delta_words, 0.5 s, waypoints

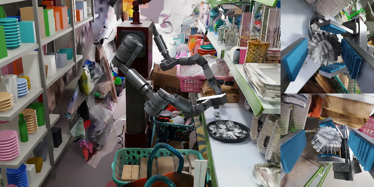R 453 656 1748, 52 10 85, -82 33 46, 58. L 461 650 1769, 17 38 -91, -52 -75 -40, 45. Base. Camera 792, 0 34 94, 100 0 0

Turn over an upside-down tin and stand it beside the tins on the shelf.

R left 7 up 12 near 11 tipaway 0 close 1 L right 0 close 5 B500500500
